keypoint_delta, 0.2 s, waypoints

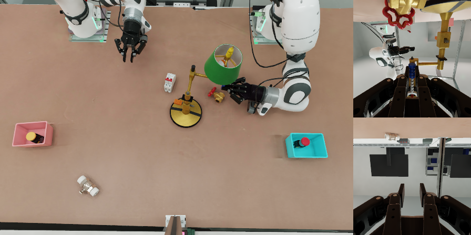R -214 814 565, -7 12 -99, 100 0 -7, 29. L 214 891 469, -97 -2 22, -22 -4 -97, 14. Camera 1027, 0 94 34, 100 0 0

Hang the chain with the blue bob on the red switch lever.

R500500500495500500504500499 L501496502504498514498495488
